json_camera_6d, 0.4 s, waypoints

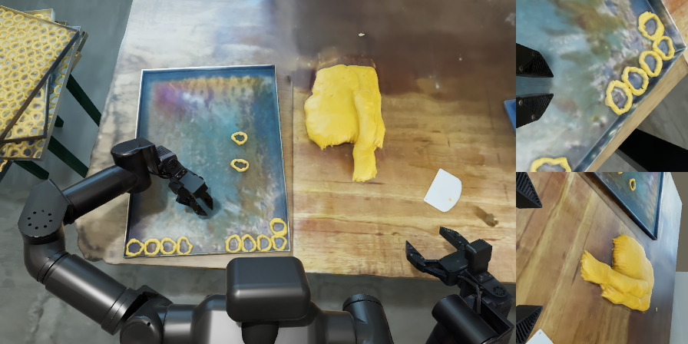R 451 171 987, -30 -49 82, 93 -32 15, 103. L -169 120 1148, 36 63 69, -66 70 -29, 19. Camera 1165, 1 -37 -93
{"right": {"position": [0.451, 0.171, 0.987], "rotation": [-0.189, -0.811, -0.554, 0.935, -0.321, 0.151], "gripper": 0.103}, "left": {"position": [-0.169, 0.120, 1.148], "rotation": [0.662, 0.348, -0.664, -0.656, 0.697, -0.289], "gripper": 0.019}}

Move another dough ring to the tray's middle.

{"right": {"position": [0.451, 0.171, 0.987], "rotation": [-0.189, -0.811, -0.554, 0.935, -0.321, 0.151], "gripper": 0.103}, "left": {"position": [-0.219, 0.201, 1.121], "rotation": [0.496, 0.482, -0.723, -0.825, 0.522, -0.218], "gripper": 0.020}}
